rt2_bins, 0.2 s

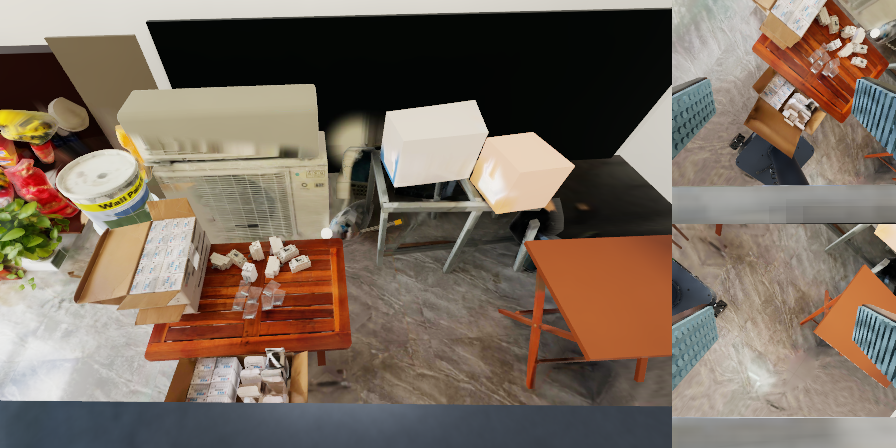R 350 -487 770, 30 1 -95, 64 -74 19, 84. L 344 504 762, 27 1 -96, 66 -73 18, 84. Base. Camera 112 2 1072, 65 0 -76, 1 -100 0

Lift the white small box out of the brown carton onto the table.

0 128 128 128 128 128 128 0 128 128 128 128 128 128 0 135 124 128
